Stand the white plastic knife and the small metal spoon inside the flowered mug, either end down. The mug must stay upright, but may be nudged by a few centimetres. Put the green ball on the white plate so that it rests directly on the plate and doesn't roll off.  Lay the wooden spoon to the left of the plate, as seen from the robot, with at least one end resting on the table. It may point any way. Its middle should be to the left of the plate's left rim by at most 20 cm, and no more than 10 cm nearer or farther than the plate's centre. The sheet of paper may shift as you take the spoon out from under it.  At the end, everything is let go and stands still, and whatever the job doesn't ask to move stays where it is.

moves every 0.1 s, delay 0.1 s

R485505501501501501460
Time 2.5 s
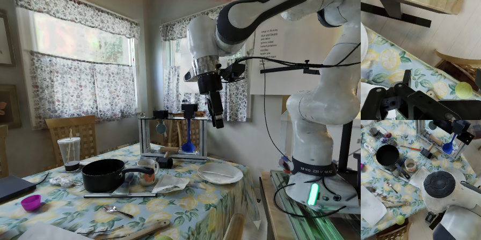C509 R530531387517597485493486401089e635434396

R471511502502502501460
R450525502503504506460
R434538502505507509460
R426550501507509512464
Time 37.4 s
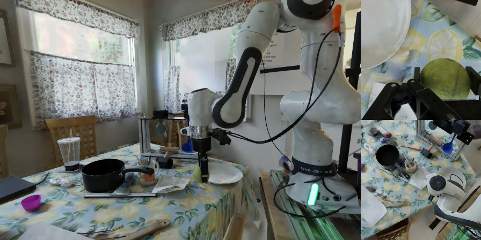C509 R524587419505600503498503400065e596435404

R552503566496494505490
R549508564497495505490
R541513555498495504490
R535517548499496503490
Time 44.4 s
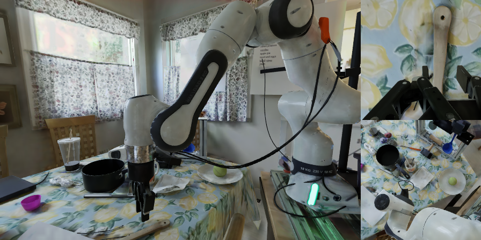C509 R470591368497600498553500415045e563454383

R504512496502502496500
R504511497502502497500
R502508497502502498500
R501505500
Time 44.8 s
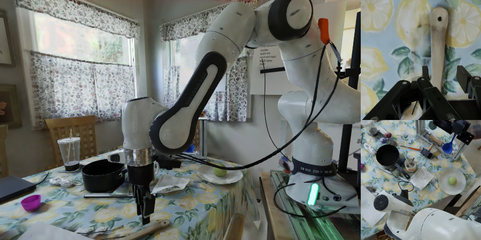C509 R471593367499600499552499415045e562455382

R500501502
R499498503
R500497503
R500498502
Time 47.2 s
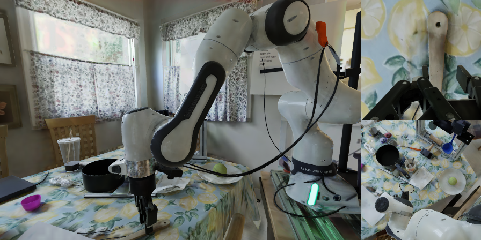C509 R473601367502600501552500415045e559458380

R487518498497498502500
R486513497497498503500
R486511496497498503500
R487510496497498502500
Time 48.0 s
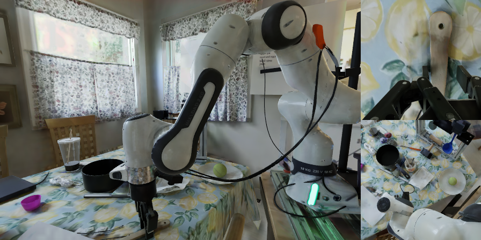C509 R473605367501600501552500415044e558460380

R493503500499499501460
R494503500499499501467
R494503500499499501476
R494503500499499501479
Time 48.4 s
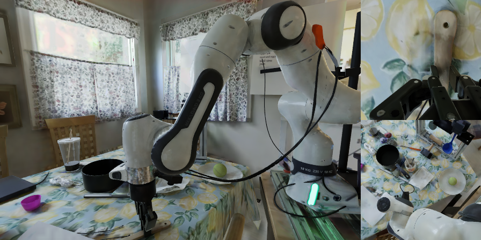C509 R472605367501600501552500415022e557461380

R494503500499499501479
R494503500499499501479
R494503500
R495503500
R496503500
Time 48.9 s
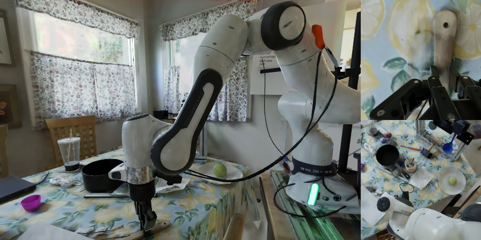C509 R472605367501600501553500415022e557461380

R497503500
R499503500
R500503500
R500503500
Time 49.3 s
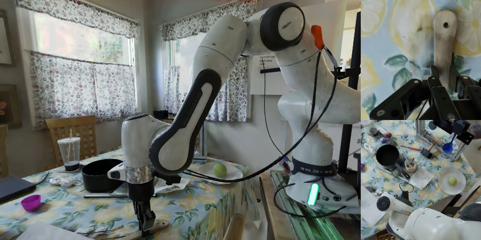C509 R471605367500600500553500415022e557461380

R500503500
R502495501
R504487503502500500490
R509480508
R515473513501499500490
R532471526501497500490
R549471538500496500490
R566475551500496500490
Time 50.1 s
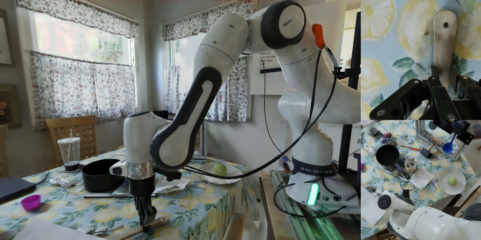C509 R472602371500600501554501416022e559459381

R576479559500496500490
R582481561500496500490
R585482560500496501490
R583482556500496501490
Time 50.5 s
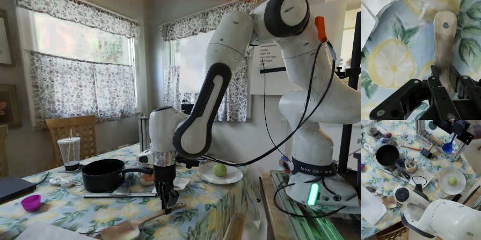C509 R489601389500600501556501417022e566450389

R581482552500496501490
R571483543499496501490
R563485536499496501490
R548492524499497501490
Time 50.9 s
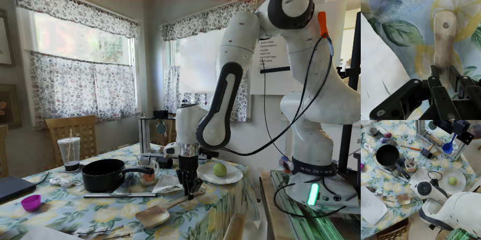C509 R508601407500600501558501419022e574444396

R537498515
R523504504
R513507497
R508507494498499500490
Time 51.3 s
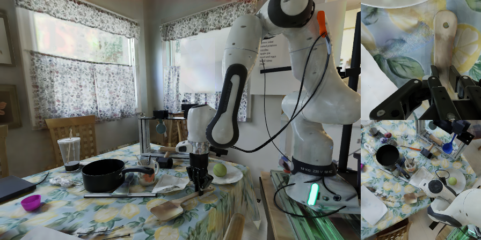C509 R517602413499600501559501420022e577442400

R507507494
R506504496
R504500497
R503497497
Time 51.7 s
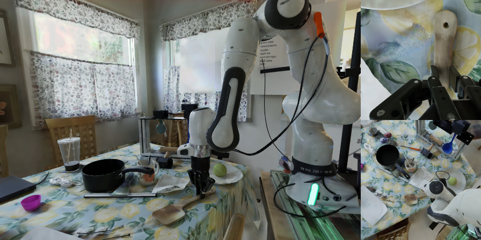C509 R518605412500600500560500420022e575443400

R503497497
R503497497
R503497497
R503497497
R503497497
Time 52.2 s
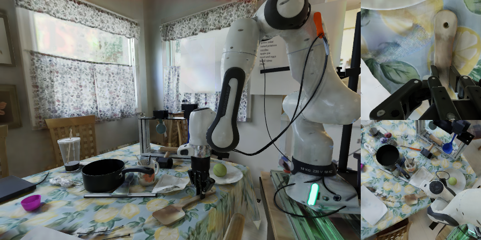C509 R518605412499600500560500420022e575443400

R503497497500500499519
R503497497500500499519
R503497497500500499519
R503497497500500499511
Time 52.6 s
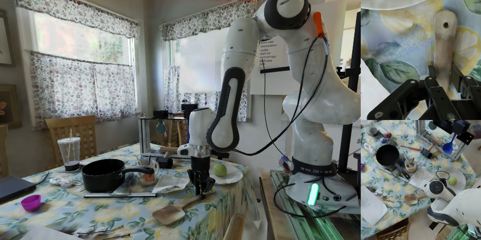C509 R518605412499600500560500420033e575443400

R503497497
R503497497
R503497498
R503497499
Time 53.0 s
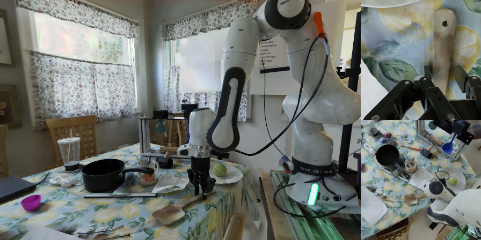C509 R518605411500600500561500420040e575443400

R503496500
R502496500
R502497500
R502498500
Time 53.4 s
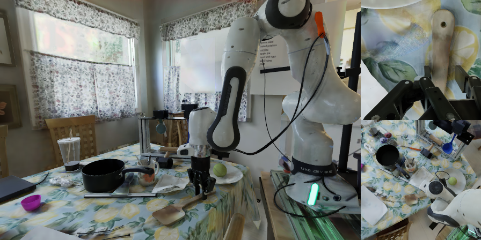C509 R519604411500600500560500420040e576443400

R503493499
R504488499
R503474499
R502461499
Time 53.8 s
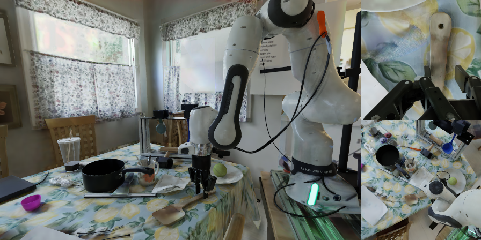C509 R519602412501600500560500420040e579441400

R501447499500501501540
R501437498499501501540
R501436498499501502540
R501438499499501502537
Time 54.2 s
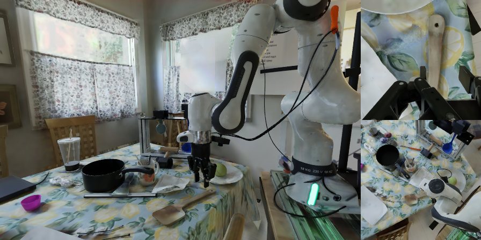C509 R519589412502600501560500420055e592436402

R500454499499500502529
R498469499499500502520
R498485500499500501512
R498496502
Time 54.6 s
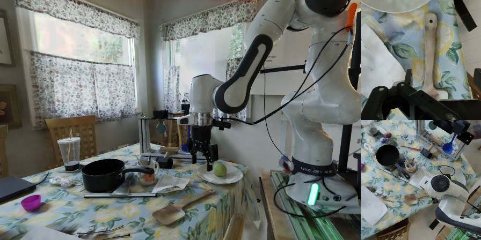C509 R519574411500600500559500420087e608433405

R498501503
R497502503
R496502503
R496501503
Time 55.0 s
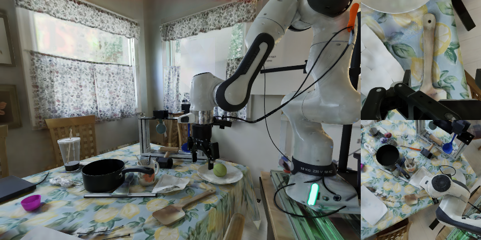C509 R520574411500600499559499419088e609433405

R496501503
R496501503
R496501502
R496501501
R496502500
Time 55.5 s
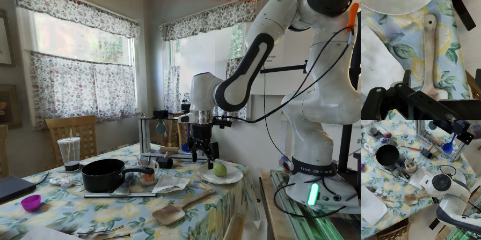C509 R520574411500600499559499419088e609433405

R496502500
R497502500
R498501500
hold
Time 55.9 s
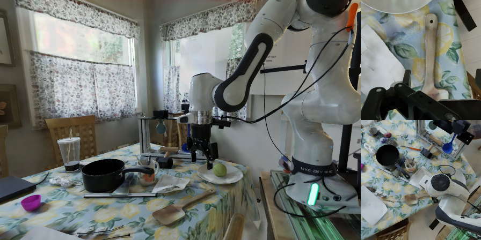C509 R519574411501600500559500419088e608433405

hold
hold
hold
hold
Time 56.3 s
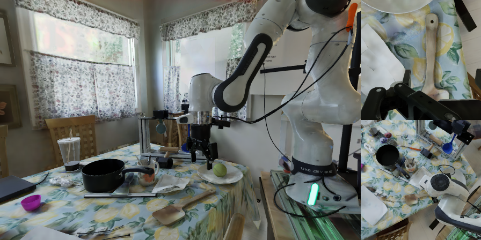C509 R519574412501600500559500420088e608433405

hold
hold
hold
hold
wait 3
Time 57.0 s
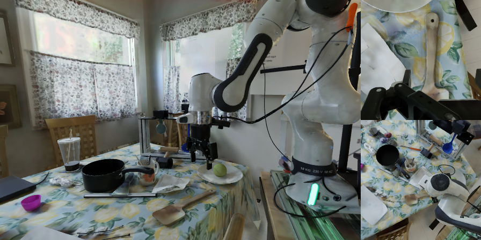C509 R519574412500600500559500420088e608433405

hold
hold
hold
hold
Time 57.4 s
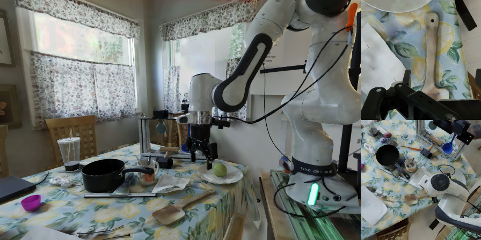C509 R519574412500600500559500420088e608433405

done
